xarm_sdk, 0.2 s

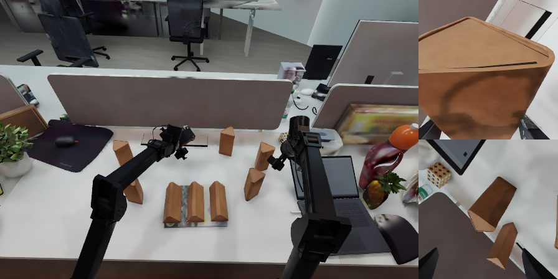R 476 -360 248, 55 -6 -83, -62 64 -45, 88. L 620 85 136, 78 -2 -63, -51 -60 -62, 68. Camera -72 -56 878, 69 -2 -72, 1 -100 3
right.set_servo_cartesian([476.1, -359.9, 248.1, -151.3, 18.6, -126.3])
right.set_gripper_position(850)
left.set_servo_cartesian([619.9, 84.8, 136.0, -135.5, -28.5, -65.5])
left.set_gripper_position(655)

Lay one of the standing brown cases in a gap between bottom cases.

right.set_servo_cartesian([485.8, -360.6, 242.3, -159.3, 23.3, -136.2])
left.set_servo_cartesian([600.2, 77.4, 152.1, -134.4, -21.5, -73.9])
left.set_gripper_position(487)
